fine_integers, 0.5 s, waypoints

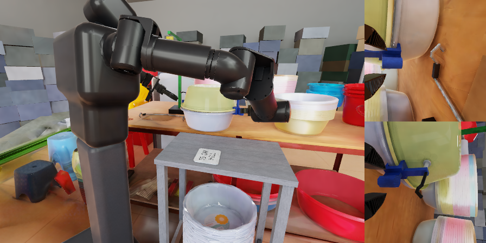R 643 -277 146, 62 75 -23, 77 -64 -1, 36. L 600 230 162, 64 -55 -53, 65 76 0, 36. Camera -275 -706 360, 68 68 -28, 71 -71 0
64252,-27678,14647,-19185,-8925,-15157,3648,59996,23012,16216,7510,20247,-4141,3639

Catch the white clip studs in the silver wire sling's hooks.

63857,-28080,14625,-19254,-8990,-15123,3644,59706,23455,16527,7476,20264,-4105,3712
